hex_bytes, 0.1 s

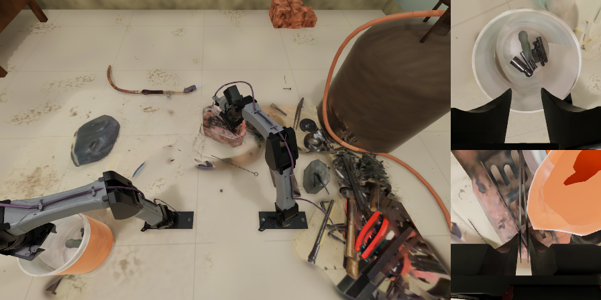R 40 831 621, -28 89 35, 75 -3 66, 16. L -533 678 80, -42 90 14, 29 -1 96, 47. Camera 944, 1 86 51, 100 -2 0

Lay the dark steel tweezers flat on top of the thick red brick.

8018067FB800800800FFF800800800800800800753
